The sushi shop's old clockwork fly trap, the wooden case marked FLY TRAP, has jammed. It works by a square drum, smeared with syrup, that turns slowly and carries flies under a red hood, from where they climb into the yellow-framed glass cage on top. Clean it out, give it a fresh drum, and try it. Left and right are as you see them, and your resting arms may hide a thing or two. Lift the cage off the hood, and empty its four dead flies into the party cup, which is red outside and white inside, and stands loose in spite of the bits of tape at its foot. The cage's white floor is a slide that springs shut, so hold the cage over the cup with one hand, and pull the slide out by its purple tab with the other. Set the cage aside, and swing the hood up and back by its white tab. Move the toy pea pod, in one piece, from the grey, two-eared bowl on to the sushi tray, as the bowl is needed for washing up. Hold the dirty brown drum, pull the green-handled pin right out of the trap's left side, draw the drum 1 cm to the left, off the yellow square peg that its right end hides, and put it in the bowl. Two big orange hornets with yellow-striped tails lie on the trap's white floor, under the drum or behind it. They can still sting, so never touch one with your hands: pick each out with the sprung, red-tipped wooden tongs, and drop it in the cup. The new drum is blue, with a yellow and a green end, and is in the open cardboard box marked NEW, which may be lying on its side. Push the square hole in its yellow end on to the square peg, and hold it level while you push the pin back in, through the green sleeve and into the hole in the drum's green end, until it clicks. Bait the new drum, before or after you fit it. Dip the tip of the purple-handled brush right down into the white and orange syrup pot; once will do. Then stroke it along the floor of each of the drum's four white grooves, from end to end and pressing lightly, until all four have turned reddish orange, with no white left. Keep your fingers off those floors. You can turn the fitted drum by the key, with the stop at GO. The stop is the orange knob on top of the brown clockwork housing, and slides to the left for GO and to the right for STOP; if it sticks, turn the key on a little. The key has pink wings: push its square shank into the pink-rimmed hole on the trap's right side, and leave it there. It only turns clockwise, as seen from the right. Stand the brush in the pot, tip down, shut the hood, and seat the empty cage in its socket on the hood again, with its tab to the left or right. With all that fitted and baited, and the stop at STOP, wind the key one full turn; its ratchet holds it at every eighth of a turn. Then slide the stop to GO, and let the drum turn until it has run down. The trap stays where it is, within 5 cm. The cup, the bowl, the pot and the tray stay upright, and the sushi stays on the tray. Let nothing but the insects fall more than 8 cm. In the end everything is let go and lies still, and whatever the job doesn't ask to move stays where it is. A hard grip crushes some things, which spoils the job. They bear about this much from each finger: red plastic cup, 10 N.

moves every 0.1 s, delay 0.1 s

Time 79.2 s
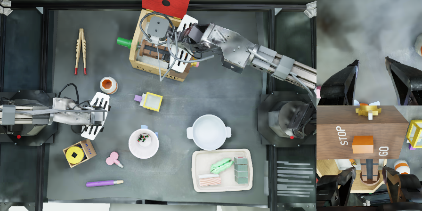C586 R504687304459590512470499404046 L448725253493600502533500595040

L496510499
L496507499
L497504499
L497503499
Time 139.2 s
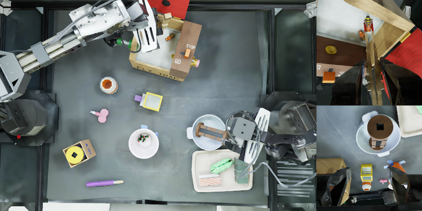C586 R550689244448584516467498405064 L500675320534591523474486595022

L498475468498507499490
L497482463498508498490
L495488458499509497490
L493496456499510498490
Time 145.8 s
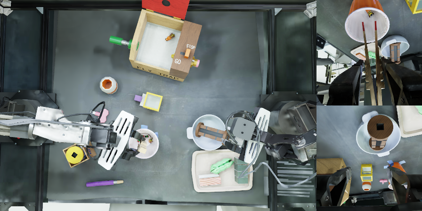C586 R550689244448584516467498405064 L487681233546587482540498592027

L508476541500490495500
L508480542500491495507
L508483545500490494500
L506485534500493495500
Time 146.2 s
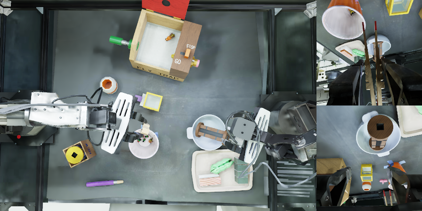C586 R550689244448584516468498405064 L489677246550586488529497596027

L507485532500493495500
L507484535500492495500
L508484543500490494500
L507486534500492495500
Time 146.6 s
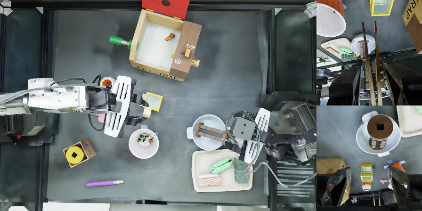C586 R550689244448584516468498405064 L491674258554584492521496598027

L507488534500493495500
L509489536500492496500
L509488544500490495500
L507490535500492496500
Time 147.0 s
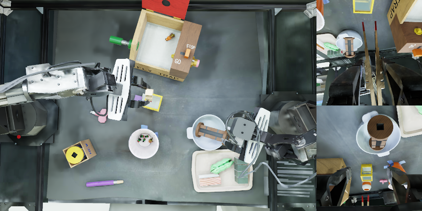C586 R550689244448584516468498405064 L493672269557582497511496599027

L507490535500493496500
L508488537500492496500
L508488544501491495500
L506489535501493496500
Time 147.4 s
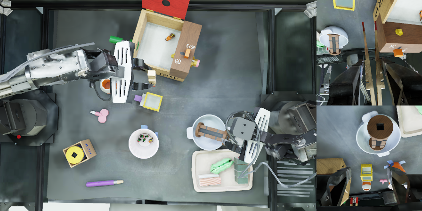C586 R550689244448584516468498405064 L494671281560580502502496600027

L507489535501493496500
L508488537500492496500
L508488544500490495500
L505488535500492496500
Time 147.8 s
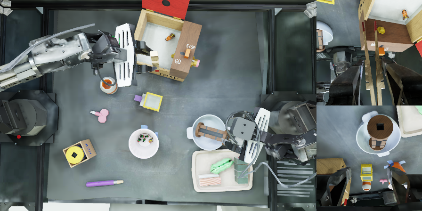C586 R550689244448584516468498405064 L497669295562578508492496600027

L506488535501492496500
L507488537500492496500
L507487544501490495500
L504487535501492496500
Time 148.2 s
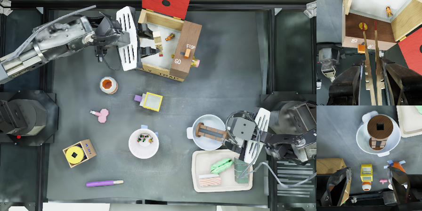C586 R550689244448584516468498405064 L499668305563577513485496599027

L506496533501492496500
L509504534500492496500
L508505531501493496500
L506510522501495496500
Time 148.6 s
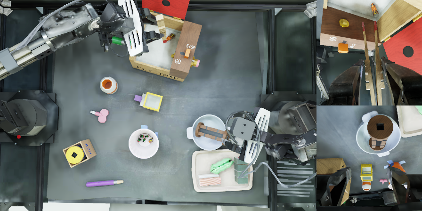C586 R550689244448584516468498405064 L501670316563575518476497597027

L506513512501497497500
L506517506
L503513504
L503510503
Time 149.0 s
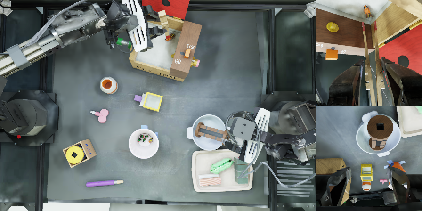C586 R550689244448584516468498405064 L503676320564574520473497596027

L502508502
L502508501
L502506501
L502505501
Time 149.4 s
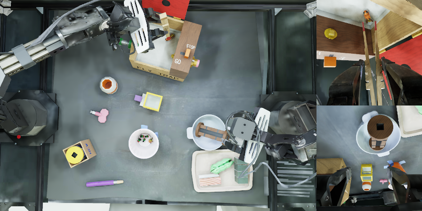C586 R550689244448584516468498405064 L504680320564574521473497596027

L502505501
L502505500
L502503500
hold
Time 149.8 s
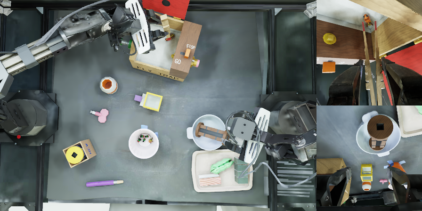C586 R550689244448584516468498405064 L504683321564574521473497596027

L501498500
L500497500
L500496500
L500496500
L501496499
L501497500
L500496500
L500496500
L500496500
L500497500
L500497500
L500497500
L500497500
L500497500
L500497500
L500498500
L500498500
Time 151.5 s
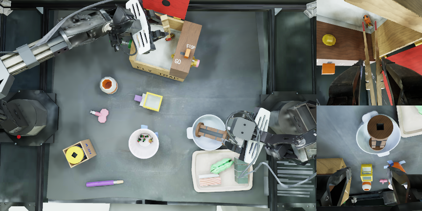C586 R550689244448584516468498405064 L504684321564574521473497596027

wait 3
L500502498
L501506497
L501506496
L501508497
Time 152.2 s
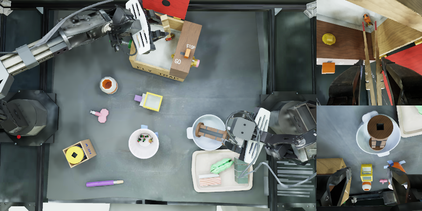C586 R550689244448584516468498405064 L504684320565573521473497596027

L501511498
L501511499
L501512500
L501514500
